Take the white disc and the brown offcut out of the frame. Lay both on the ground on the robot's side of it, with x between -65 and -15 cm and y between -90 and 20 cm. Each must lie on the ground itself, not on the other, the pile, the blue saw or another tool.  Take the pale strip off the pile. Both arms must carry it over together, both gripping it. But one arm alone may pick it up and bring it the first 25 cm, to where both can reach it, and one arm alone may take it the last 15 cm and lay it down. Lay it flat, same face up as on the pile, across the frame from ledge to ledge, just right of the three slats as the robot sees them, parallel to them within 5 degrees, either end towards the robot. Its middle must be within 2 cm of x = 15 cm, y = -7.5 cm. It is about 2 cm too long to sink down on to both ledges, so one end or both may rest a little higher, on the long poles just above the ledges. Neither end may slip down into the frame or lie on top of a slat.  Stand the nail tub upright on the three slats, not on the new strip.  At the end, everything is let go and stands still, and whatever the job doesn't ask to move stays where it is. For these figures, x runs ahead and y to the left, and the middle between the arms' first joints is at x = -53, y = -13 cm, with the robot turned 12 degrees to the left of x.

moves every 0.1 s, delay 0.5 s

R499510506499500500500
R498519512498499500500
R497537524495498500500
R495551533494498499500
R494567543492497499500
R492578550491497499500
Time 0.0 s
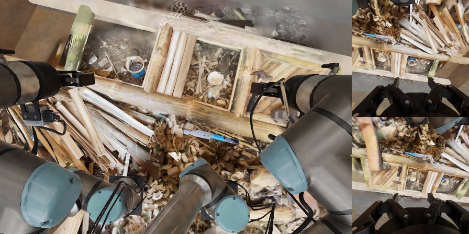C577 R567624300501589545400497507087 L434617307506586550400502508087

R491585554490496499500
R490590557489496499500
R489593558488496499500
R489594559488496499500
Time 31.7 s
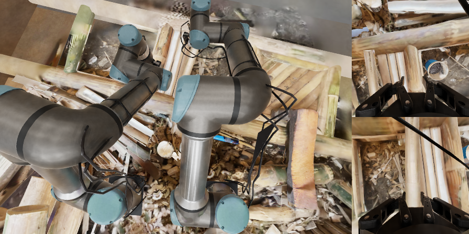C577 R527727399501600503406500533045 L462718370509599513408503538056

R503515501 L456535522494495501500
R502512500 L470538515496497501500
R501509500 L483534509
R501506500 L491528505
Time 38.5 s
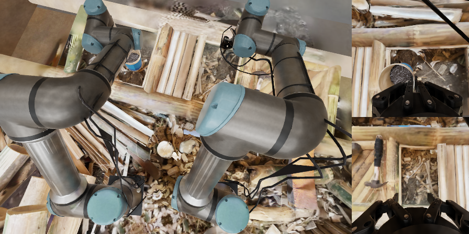C577 R570709377501600504404500527087 L428720388504600498404505526007

L500495501
L500496501
L500496501
L500496501
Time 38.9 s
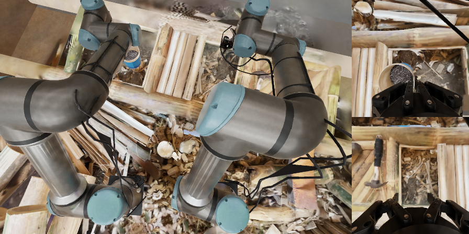C577 R570709377501600504404500527087 L428716388504600498404505526007

L500497501
L500497501
L500497501
L508495499
L517492496
L533489492501500499493
L546487487502500499493
L560488483503500499493
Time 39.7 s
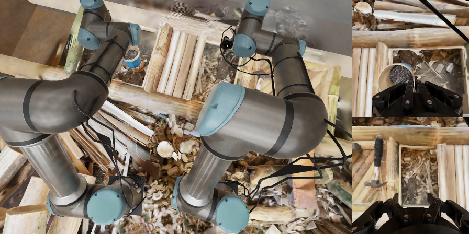C577 R570709377501600504404500527087 L428715388504600499404505526007

L570490481504500499493
L578494479504500499493
L583497477504500499493
L585501476504500499493
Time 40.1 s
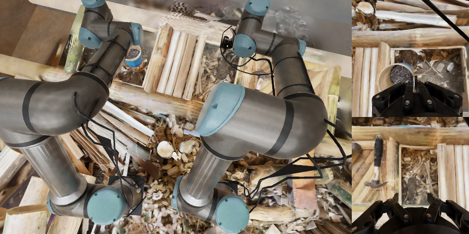C577 R570709377501600504404500527087 L433713387505600499404505526007

L585505475504500499493
L580512474504500499493
L576518474503500499493
L563523476503500499493
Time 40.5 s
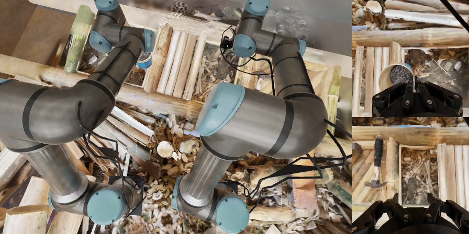C577 R570709377501600504404500527087 L450710383506600503404505526006

L552527479
L537528484
L525528488
L514527492
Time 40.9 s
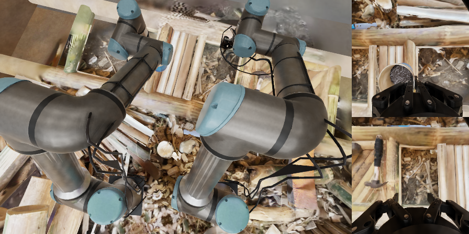C577 R570709377501600504404500527087 L470711377506600506404504526006

L508523494
L504518496
L502513497
L501510498
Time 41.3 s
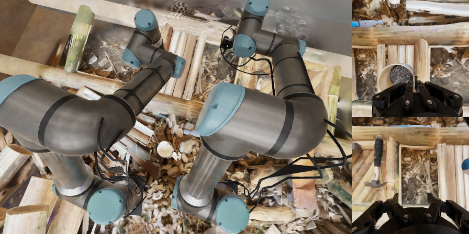C577 R570709377501600504404500527087 L482716373507599508404505527006

L500507498
L500506498500500500523
L499506498500500500523
L499505498500500500523
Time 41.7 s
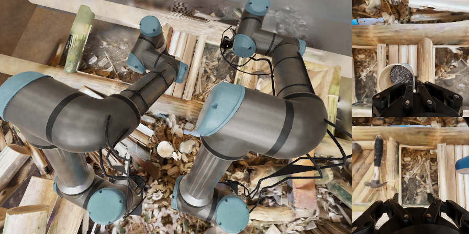C577 R570709377501600504404500527087 L484721372507599509404505527006

L499505498500500500523
L499505498499500500519
L499505498
L499504498
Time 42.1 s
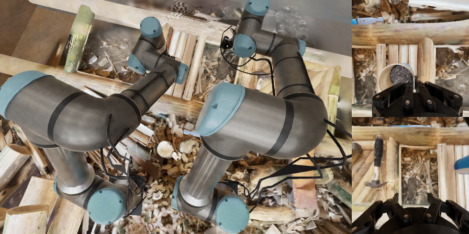C577 R570709377501600504404500527087 L484721372507599509404505527006

L499504498
L499504498
L499504498
L499504498
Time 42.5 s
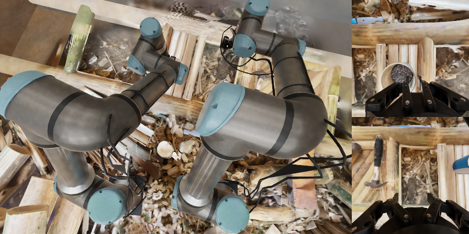C577 R570709377501600504404500527087 L484721372508599509404505527030

L499504499
L499504499
L499504499
L500504499
L500504499
L500503499
L500503499
L500502499
L500502499
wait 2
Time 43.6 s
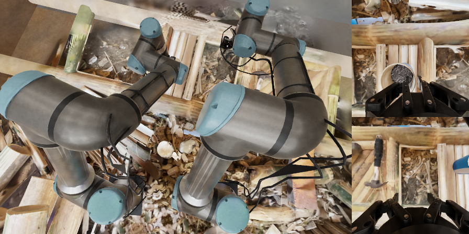C577 R570709377501600504404500527087 L484722371507599508404505527030

hold
L499493499
L499484498
L497470496500500500512
L495457495501500500512
L488449493501500500531
L482446491501500500531
L474450489501500500540
L469455487500500500540
L470465488500500500538
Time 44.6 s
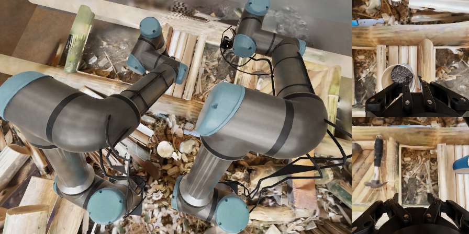C577 R570709377501600504404500527087 L483717370507599508404505527032

L473473489500500500526
L481482492500500500519
L487488494500500500508
L492492497
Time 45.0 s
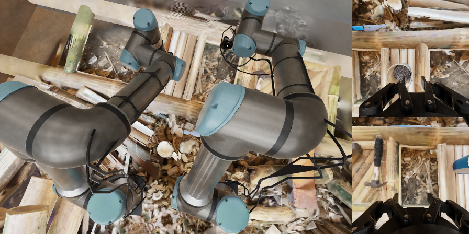C577 R570709377501600504404500527087 L478706368507599508404505527064

L495495498
L497496499
L498497500
L499497500
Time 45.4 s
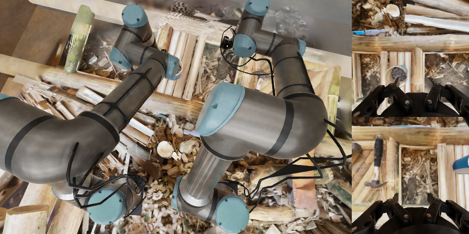C577 R570709377501600504404500527087 L473701366507599508404505526087

L499497500
L499497500
L500497500
L500497500
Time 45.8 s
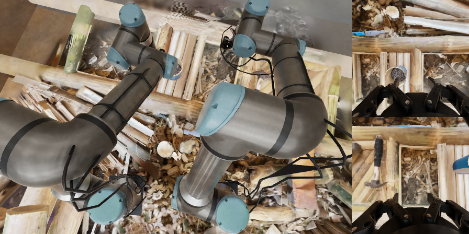C577 R570709377501600504404500527087 L472701365507599508404505526087

hold
hold
hold
hold
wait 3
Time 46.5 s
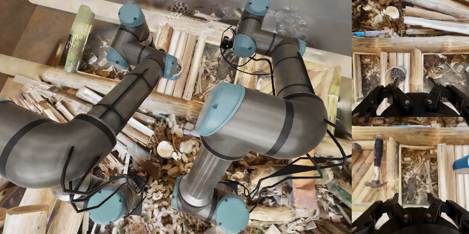C577 R570709377501600504404500527087 L472700365507599508404505526087

hold
hold
hold
hold
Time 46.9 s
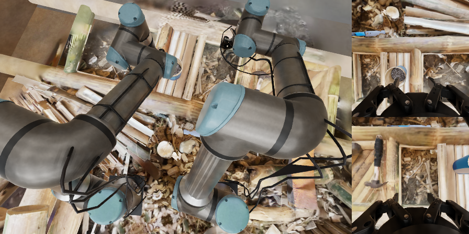C577 R570709377501600504404500527087 L472700365507599508404505526087

hold
hold
hold
hold
